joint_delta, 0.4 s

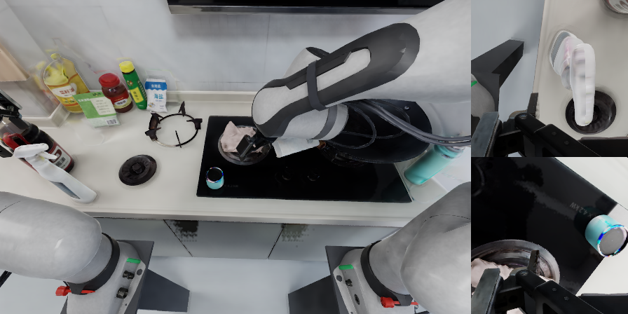R joints 42 -13 2 -157 36 153 -19, 299 -37 146, -2 34 -94, -53 80 30, 87. L joints -11 -65 40 -154 35 95 85, 227 551 285, 0 0 -100, 99 17 0, 87. Camera -102 -3 687, 59 3 -81, 3 -100 -1

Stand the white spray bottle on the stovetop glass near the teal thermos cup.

R500506501503499503500501 L519507531456529548473486
